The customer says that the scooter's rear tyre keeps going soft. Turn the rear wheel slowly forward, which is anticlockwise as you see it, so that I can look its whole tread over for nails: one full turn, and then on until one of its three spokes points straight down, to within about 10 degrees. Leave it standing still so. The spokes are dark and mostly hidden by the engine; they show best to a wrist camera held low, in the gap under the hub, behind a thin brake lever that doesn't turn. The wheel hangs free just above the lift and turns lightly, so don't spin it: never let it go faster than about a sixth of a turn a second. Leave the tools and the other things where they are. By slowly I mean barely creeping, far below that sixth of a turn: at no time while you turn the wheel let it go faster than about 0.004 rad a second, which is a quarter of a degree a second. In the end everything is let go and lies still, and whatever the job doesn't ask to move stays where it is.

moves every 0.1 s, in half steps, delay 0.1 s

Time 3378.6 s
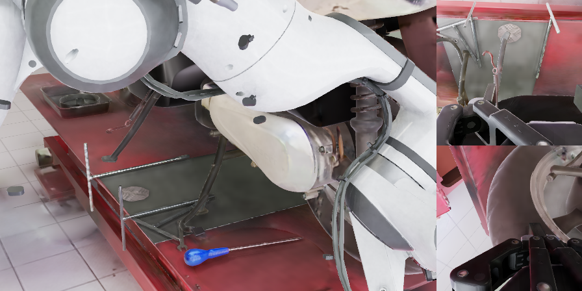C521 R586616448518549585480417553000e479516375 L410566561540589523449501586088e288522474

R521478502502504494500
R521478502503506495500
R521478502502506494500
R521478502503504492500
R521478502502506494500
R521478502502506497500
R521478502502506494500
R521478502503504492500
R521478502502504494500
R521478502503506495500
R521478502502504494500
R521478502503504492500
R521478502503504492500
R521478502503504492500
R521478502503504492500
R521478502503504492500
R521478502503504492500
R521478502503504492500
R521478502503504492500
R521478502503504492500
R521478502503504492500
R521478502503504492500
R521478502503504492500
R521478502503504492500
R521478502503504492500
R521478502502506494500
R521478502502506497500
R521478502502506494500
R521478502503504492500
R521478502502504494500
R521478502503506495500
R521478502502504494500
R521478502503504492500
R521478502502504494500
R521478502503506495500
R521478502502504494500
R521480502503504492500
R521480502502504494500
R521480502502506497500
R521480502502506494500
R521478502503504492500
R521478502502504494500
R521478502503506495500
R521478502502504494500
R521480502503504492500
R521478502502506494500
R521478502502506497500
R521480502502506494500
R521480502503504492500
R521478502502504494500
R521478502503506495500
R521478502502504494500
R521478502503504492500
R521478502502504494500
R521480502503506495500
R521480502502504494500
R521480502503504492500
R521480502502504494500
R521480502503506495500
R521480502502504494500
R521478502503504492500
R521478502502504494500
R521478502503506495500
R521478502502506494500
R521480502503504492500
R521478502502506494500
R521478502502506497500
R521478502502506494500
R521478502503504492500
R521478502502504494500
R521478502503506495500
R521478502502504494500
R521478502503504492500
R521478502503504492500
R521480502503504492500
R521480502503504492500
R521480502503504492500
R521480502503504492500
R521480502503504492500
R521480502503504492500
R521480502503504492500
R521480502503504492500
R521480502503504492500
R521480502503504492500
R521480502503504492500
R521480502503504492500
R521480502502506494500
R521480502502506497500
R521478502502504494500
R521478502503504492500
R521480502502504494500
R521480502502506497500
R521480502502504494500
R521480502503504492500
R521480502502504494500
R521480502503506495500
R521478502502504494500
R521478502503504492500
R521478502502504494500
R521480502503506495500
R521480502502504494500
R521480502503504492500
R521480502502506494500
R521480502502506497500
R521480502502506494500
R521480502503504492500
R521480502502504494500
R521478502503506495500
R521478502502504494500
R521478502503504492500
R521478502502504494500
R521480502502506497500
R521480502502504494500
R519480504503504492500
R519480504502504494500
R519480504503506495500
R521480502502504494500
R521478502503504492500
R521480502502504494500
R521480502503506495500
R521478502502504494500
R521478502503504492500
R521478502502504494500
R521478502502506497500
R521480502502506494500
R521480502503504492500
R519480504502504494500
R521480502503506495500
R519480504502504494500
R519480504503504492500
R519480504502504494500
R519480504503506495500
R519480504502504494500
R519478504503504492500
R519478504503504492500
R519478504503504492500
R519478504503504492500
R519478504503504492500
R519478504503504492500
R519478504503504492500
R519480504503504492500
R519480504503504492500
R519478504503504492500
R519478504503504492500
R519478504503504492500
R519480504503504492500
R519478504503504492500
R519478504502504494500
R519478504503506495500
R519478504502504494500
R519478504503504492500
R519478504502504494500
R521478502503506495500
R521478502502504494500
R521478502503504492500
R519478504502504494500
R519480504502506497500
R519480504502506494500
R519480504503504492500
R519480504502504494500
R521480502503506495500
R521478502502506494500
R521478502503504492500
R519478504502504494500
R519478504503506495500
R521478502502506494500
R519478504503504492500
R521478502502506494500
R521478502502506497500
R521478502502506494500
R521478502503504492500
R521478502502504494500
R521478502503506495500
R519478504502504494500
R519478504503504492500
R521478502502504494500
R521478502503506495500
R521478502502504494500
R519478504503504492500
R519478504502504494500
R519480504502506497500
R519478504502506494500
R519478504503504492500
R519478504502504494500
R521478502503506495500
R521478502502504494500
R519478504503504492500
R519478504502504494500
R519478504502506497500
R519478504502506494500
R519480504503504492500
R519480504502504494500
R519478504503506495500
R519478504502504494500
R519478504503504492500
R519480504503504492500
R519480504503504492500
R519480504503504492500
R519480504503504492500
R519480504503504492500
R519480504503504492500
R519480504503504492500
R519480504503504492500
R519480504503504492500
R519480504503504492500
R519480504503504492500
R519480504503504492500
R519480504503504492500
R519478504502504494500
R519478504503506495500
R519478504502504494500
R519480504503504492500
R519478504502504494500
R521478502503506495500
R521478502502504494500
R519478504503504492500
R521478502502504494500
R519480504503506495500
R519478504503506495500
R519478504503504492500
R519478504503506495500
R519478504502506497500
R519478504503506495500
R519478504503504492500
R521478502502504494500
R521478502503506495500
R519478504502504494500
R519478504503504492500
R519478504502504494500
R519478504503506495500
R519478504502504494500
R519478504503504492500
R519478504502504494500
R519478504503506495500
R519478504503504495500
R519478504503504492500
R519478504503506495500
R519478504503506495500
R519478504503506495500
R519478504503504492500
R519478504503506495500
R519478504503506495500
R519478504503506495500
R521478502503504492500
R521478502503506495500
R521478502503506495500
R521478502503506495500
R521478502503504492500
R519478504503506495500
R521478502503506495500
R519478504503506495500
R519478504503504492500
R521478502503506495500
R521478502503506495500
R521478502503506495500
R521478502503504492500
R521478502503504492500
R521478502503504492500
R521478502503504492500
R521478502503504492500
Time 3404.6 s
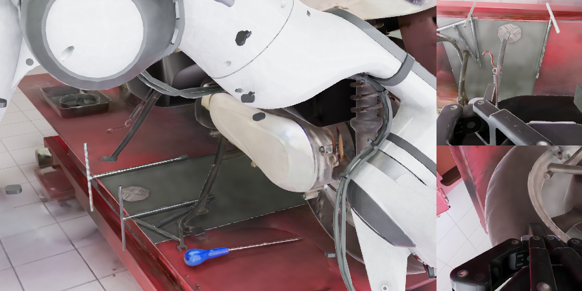C521 R587614447518550585480417553000e479516374 L410566561540589523449501586088e288522474

R519478504503504492500
R519478504503504492500
R519478504503504492500
R519478504503504492500
R519478504503504492500
R519478504503504492500
R519478504503504492500
R519478504503504492500
R519478504503504492500
R519478504502506494500
R519478504502506497500
R519478504502506494500
R519478504503504492500
R521478502502504494500
R521478502503506495500
R521478502502504494500
R519478504503504492500
R519478504502504494500
R519478504502506497500
R519478504502506494500
R519478504503504492500
R519478504502504494500
R519478504503506495500
R519478504502504494500
R519478504503504492500
R519478504502504494500
R519478504503506495500
R519478504502504494500
R519478504503504492500
R519478504502504494500
R519478504502506497500
R519478504503504495500
R519478504503504492500
R519478504502504494500
R519478504503506495500
R519478504502504494500
R519478504503504492500
R519478504502504494500
R519478504503506495500
R519478504502504494500
R519478504503504492500
R519478504503504495500
R519478504503506495500
R519478504503504495500
R519478504503504492500
R519478504503504495500
R519478504502506497500
R519478504503504495500
R519478504503504492500
R519478504502504494500
R519478504503506495500
R519478504502504494500
R519478504503504492500
R519478504502504494500
R519478504503506495500
R519478504502504494500
R519478504503504492500
R519478504503504492500
R519478504503504492500
R519478504503504492500
R519478504503504492500
R519478504503504492500
R519478504503504492500
R519478504503504492500
R519478504503504492500
R519478504503504492500
R519478504503504492500
R519478504503504492500
R519478504503504492500
R519478504503504492500
R519478504503504495500
R519478504503506495500
R519478504502504494500
R519478504503504492500
R519478504502504494500
R519478504502506497500
R519478504503504495500
R519480504503504492500
R519478504502504494500
R519478504503506495500
R519478504502504494500
R519478504503504492500
R519478504502504494500
R519480504503506495500
R519478504503504495500
R519478504503504492500
R519478504503504495500
R519478504503506495500
R519478504503504495500
R519478504503504492500
R519478504503504495500
R519478504503506495500
R519478504503504495500
R519478504503504492500
R519478504502504494500
R519478504502506497500
R519478504502504494500
R519478504503504492500
R519480504502504494500
R519480504503506495500
R519480504503504495500
R519480504503504492500
R519480504503504495500
R519478504503506495500
R519478504502504494500
R519478504503504492500
R519478504503504495500
R519478504503506495500
R519478504503504495500
R519480504503504492500
R519478504503504495500
R519478504502506497500
R519478504503504495500
R519478504503504492500
R519478504502504494500
R519478504503506495500
R519478504502504494500
R519478504503504492500
R519480504503504492500
R519480504503504492500
R519480504503504492500
R519480504503504492500
R519480504503504492500
R519480504503504492500
R519480504503504492500
R519480504503504492500
R519480504503504492500
R519480504503504492500
R519480504503504492500
R519480504503504492500
R519480504503504492500
R519480504502504494500
R519478504503506495500
R519478504502504494500
R519478504503504492500
R519478504502504494500
R519478504503506495500
R519480504503504495500
R519480504503504492500
R519480504503504495500
R519478504502506497500
R519478504503504495500
R519478504503504492500
R519478504502504494500
R519478504503506495500
R519478504502504494500
R519478504503504492500
R519478504502504494500
R519478504503506495500
R519478504502504494500
R519480504503504492500
R519478504502504494500
R519478504503506495500
R519478504503504495500
R519480504503504492500
R519478504503504495500
R519480504502506497500
R519478504503504495500
R519478504503504492500
R519478504502504494500
R519480504503506495500
R519478504502504494500
R519478504503504492500
R519478504502504494500
R519480504503506495500
R519480504503504495500
R519478504503504492500
R519478504503504495500
R519478504503506495500
R519478504503504495500
R519478504503504492500
R519478504503504495500
R519478504502506497500
R519478504502504494500
R519478504503504492500
R519480504502504494500
R519480504503506495500
R519480504502504494500
R519480504503504492500
R519480504503504492500
R519480504503504492500
R519480504503504492500
R519480504503504492500
R519480504503504492500
R519480504503504492500
R519480504503504492500
R519480504503504492500
R519480504503504492500
R519480504503504492500
R519480504503504492500
R519480504503504492500
R519480504503504492500
R519480504502504494500
R519480504503506495500
R519480504502504494500
R519480504503504492500
R519478504502504494500
R519478504503506495500
R519478504502504494500
R519480504503504492500
R519478504502504494500
R519478504502506497500
R519478504503504495500
R519480504503504492500
R519480504502504494500
R519480504503506495500
R519480504502504494500
R519478504503504492500
R519478504502504494500
R519478504503506495500
R519478504502504494500
R519480504503504492500
R519480504502504494500
R519478504503506495500
R519478504503504495500
R519478504503504492500
R519478504503504495500
R519478504502506497500
R519478504502504494500
R519478504503504492500
R519480504502504494500
R519480504503506495500
R519480504502504494500
R519480504503504492500
R519480504502504494500
R519480504503506495500
R519480504502504494500
R519480504503504492500
R519480504502504494500
R519478504503506495500
R519478504502504494500
R519478504503504492500
R519478504502504494500
R519480504502506497500
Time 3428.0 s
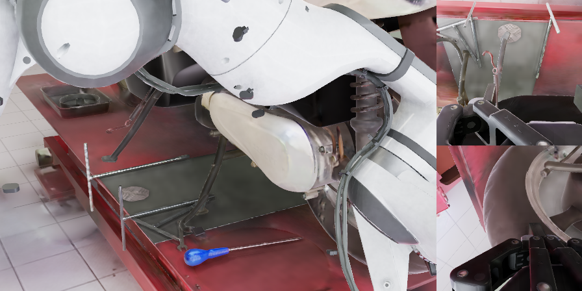C521 R587613447519550585480417553000e478515374 L410566561540589523449501586088e288522474

R519480504503504495500
R519480504503504492500
R519480504502504494500
R519480504503506495500
R519478504502504494500
R519478504503504492500
R519478504503504492500
R519480504503504492500
R519480504503504492500
R519480504503504492500
R519480504503504492500
R519480504503504492500
R519480504503504492500
R519480504503504492500
R519480504503504492500
R519480504503504492500
R519480504503504492500
R519480504503504492500
R519480504503504492500
R519480504503504495500
R519478504503506495500
R519478504503504495500
R519478504503504492500
R519478504503504495500
R519478504502506497500
R519480504502504494500
R519480504503504492500
R519480504502504494500
R519480504503506495500
R519480504502504494500
R519478504503504492500
R519478504502504494500
R519478504503506495500
R519478504502504494500
R519480504503504492500
R519478504502504494500
R519478504503506495500
R519478504502504494500
R519480504503504492500
R519480504502504494500
R519478504503506495500
R519478504503504495500
R519480504503504492500
R519478504503504495500
R519480504502506497500
R519478504503504495500
R519478504503504492500
R519478504502504494500
R519480504503506495500
R519480504502504494500
R519480504503504492500
R519478504502504494500
R519478504503506495500
R519478504502504494500
R519480504503504492500
R519480504502504494500
R519478504502506497500
R519480504503504495500
R519480504503504492500
R519478504502504494500
R519478504503506495500
R519478504502504494500
R519478504503504492500
R519478504502504494500
R519480504503506495500
R519480504502504494500
R519480504503504492500
R519480504503504492500
R519480504503504492500
R519480504503504492500
R519480504503504492500
R519480504503504492500
R519480504503504492500
R519480504503504492500
R519480504503504492500
R519480504503504492500
R519480504503504492500
R519480504503504492500
R519480504503504492500
R519480504503504492500
R519480504503504495500
R519478504502506497500
R519478504503504495500
R519478504503504492500
R519480504502504494500
R519480504503506495500
R519480504502504494500
R519480504503504492500
R519480504502504494500
R519478504503506495500
R519478504502504494500
R519478504503504492500
R519478504502504494500
R519480504503506495500
R519480504502504494500
R519480504503504492500
R519478504502504494500
R519478504503506495500
R519478504502504494500
R519480504503504492500
R519480504502504494500
R519480504502506497500
R519480504503504495500
R519480504503504492500
R519478504502504494500
R519478504503506495500
R519478504502504494500
R519478504503504492500
R519478504502504494500
R519480504502506497500
R519480504503504495500
R519480504503504492500
R519480504502504494500
R519480504503506495500
R519480504502504494500
R519480504503504492500
R519480504502504494500
R519478504503506495500
R519478504502504494500
R519478504503504492500
R519478504502504494500
R519480504503506495500
R519480504503504495500
R519480504503504492500
R519480504503504495500
R519480504502506497500
R519478504503504495500
R519478504503504492500
R519478504503504492500
R519480504503504492500
R519480504503504492500
R519480504503504492500
R519480504503504492500
R519480504503504492500
R519480504503504492500
R519480504503504492500
R519480504503504492500
R519480504503504492500
R519480504503504492500
R519480504503504492500
R519480504503504492500
R519480504502504494500
R519478504503506495500
R519478504502504494500
R519480504503504492500
R519480504502504494500
R519480504502506497500
R519480504503504495500
R519480504503504492500
R519478504502504494500
R519478504503506495500
R519478504502504494500
R519478504503504492500
R519478504502504494500
R519480504503506495500
R519480504503504495500
R519480504503504492500
R519480504503504495500
R519478504502506497500
R519478504503504495500
R519480504503504492500
R519480504502504494500
R519480504503506495500
R519480504502504494500
R519480504503504492500
R519480504502504494500
R519480504503506495500
R519478504502504494500
R519478504503504492500
R519478504502504494500
R519480504503506495500
R519480504502504494500
R519480504503504492500
R519480504502504494500
R519478504503506495500
R519478504502504494500
R519478504503504492500
R519478504502504494500
R519480504502506497500
R518480505503504495500
R518480505503504492500
R519480504503504495500
R519480504503506495500
R519480504503504495500
R519480504503504492500
R519480504503504495500
R519480504503506495500
R519478504503504495500
R519478504503504492500
R519478504503504492500
R519480504503504492500
R518480505503504492500
R519480504503504492500
R519480504503504492500
R519480504503504492500
R519480504503504492500
R518480505503504492500
R519480504503504492500
R519480504503504492500
R519480504503504492500
R519480504503504492500
R519480504503504492500
R519480504502504494500
R518480505502506497500
R519480504502504494500
R519480504503504492500
R519478504502504494500
R519478504503506495500
R519478504502504494500
R519480504503504492500
R519480504502504494500
R519480504502506497500
R519480504503504495500
R519478504503504492500
R519478504502504494500
R519478504503506495500
R518478505502504494500
R518480505503504492500
R519480504502504494500
R519480504503506495500
R519480504503504495500
R519480504503504492500
R519478504502504494500
R519478504503506495500
R519478504503504495500
R518480505503504492500
R518478505503504495500
R518480505502506497500
R519478504503504495500
R519478504503504492500
R519478504502504494500
R519480504503506495500
R519480504502504494500
R518480505503504492500
R518480505502504494500
R518480505502506497500
R519480504502504494500
R518480505503504492500
R518478505502504494500
R518478505503506495500
R519478504502504494500
R519480504503504492500
R519478504502504494500
R519480504502506497500
R518478505502504494500
R518480505503504492500
